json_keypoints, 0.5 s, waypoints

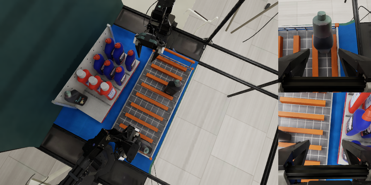R -23 -153 314, -4 61 -79, 100 8 1, 62. L -172 262 252, -64 2 -76, 5 100 -2, 53. Camera -139 164 1029, 9 -19 -98, -90 -44 0
{"right": {"points": [-17.5, -226.4, 409.6, -63.7, -156.8, 314.2, 18.3, -150.1, 314.8]}, "left": {"points": [-94.8, 259.6, 343.7, -170.5, 298.5, 251.5, -173.9, 225.2, 252.6]}}

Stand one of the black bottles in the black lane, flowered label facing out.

{"right": {"points": [-17.4, -226.5, 409.5, -63.8, -156.8, 314.1, 18.4, -150.1, 314.7]}, "left": {"points": [-126.6, 256.6, 304.7, -203.4, 301.3, 214.0, -204.6, 218.5, 212.0]}}
